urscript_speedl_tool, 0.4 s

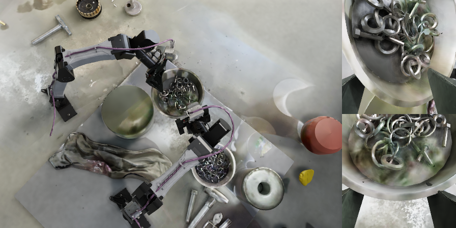R 74 1014 236, -41 40 82, 89 -2 45, 87. L -26 1006 371, 71 49 -51, -13 -62 -78, 87. Camera 1242, 1 97 23, 100 -1 0

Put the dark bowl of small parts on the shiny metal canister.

speedl(in_tool([-0.003, -0.190, 0.054, 0.03, -0.08, 0.10]), a=5) # right
rq_move(0) # right
speedl(in_tool([-0.163, 0.075, -0.113, 0.02, 0.05, 0.00]), a=5) # left
rq_move(0) # left
